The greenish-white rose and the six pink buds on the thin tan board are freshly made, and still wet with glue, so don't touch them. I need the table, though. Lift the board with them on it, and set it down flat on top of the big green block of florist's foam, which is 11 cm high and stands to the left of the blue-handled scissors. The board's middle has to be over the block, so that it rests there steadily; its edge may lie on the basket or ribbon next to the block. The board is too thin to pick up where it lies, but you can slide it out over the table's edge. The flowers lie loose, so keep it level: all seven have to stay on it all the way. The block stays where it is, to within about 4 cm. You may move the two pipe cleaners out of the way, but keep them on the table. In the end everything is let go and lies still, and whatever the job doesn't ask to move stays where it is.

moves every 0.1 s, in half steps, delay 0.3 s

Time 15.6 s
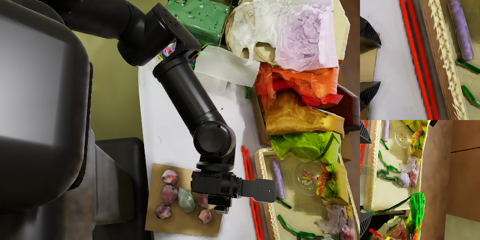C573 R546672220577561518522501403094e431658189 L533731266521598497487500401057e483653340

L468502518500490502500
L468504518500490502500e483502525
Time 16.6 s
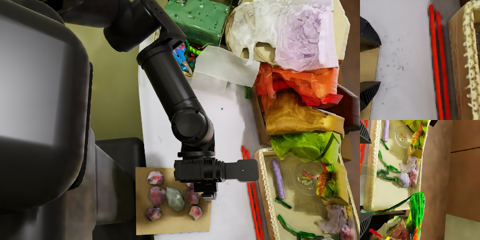C573 R546672220577561518522501403094e431658189 L525727274521598499501498400057e475654351

L455458520471490490500
L443474527467490489500e415474587
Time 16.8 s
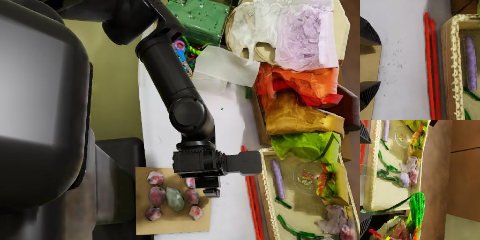C573 R546672220577561518522501403094e431658189 L525718274525597492503491400057e473653356

L432488533467490491500e404462591
L432490535467488491500
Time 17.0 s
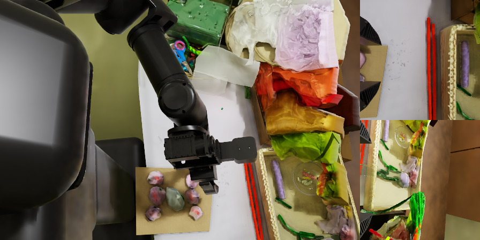C573 R546672220577561518522501403094e431658189 L522713276529594483506480402057e466652364

L451496521480492496500
L451498523480494496494
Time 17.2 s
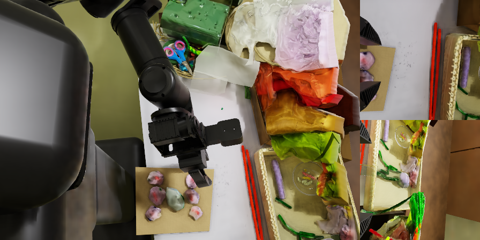C573 R546672220577561518522501403094e431658189 L516712280534590473508468406057e457648373

L448488524469490490494
L452500527482494496495
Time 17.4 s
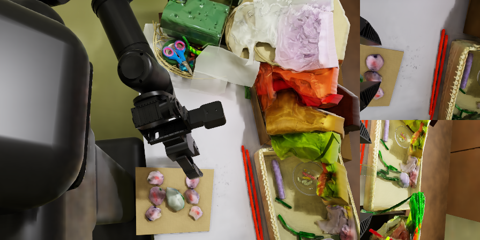C573 R546672220577561518522501403094e431658189 L510712283536587467511461408057e450644379

L447498520482494496495
L446490524471490490500
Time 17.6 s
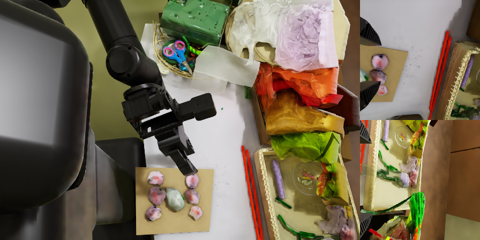C573 R546672220577561518522501403094e431658189 L507710286542581459512450414053e444639383

L447504522482494498500
L447506518482494498500
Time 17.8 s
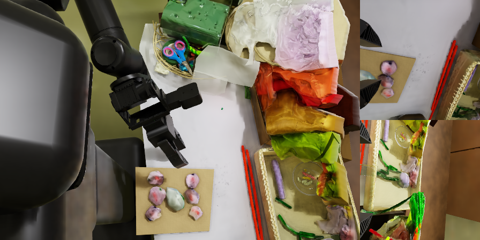C573 R546672220577561518522501403094e431658189 L504709287545577455512444418051e439634388

L449498518471490490500
L423516525469488494500
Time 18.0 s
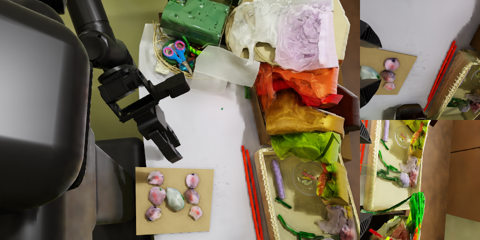C573 R546672220577561518522501403094e431658189 L497710290547573451514439422049e435629390

L420516521469488494500
L422520515469488492495
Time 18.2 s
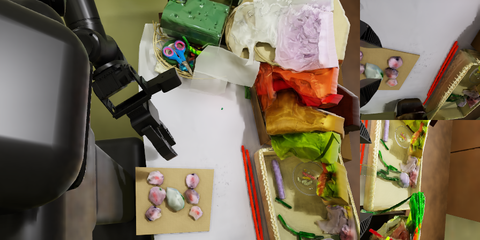C573 R546672220577561518522501403094e431658189 L495708292553564445512429430048e432626392

L422522511469488492495e447514477
L424528503469488494495e443526468
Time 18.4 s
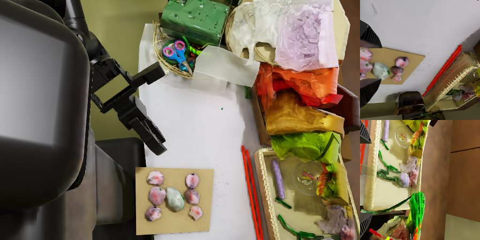C573 R546672220577561518522501403094e431658189 L488709294558555439513421440048e429624392

L428530502469488492500
L429530500469488492500
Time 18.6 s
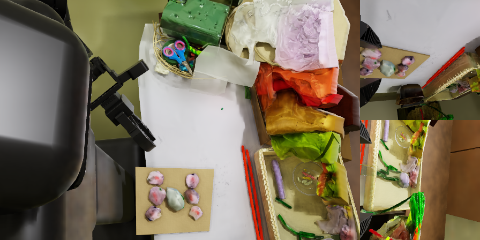C573 R546672220577561518522501403094e431658189 L480710294562545435511414451045e424626390

L429530498469488492500
L456520497482492496500
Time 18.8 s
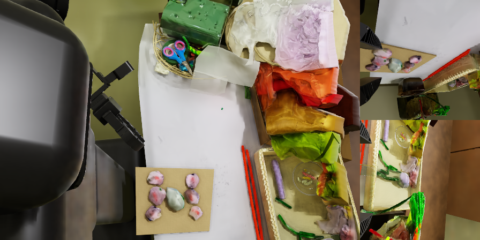C573 R546672220577561518522501403094e431658189 L474713295566534433509408462043e419629386

L468526496484492497500
L472524496477490491500
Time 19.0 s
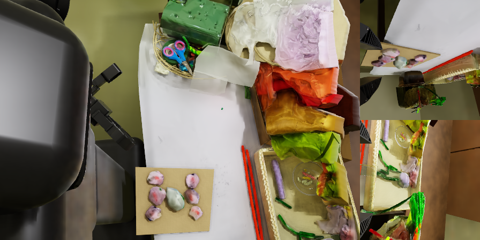C573 R546672220577561518522501403094e431658189 L467715295570523433507404474043e415632382

L473528494481492494500
L491528496487494495500
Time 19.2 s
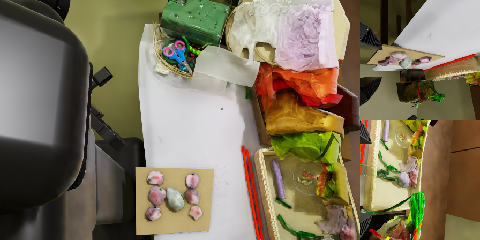C573 R546672220577561518522501403094e431658189 L464717295572518434506402479043e412636377

L505528497489496496500
L511526496491496496500
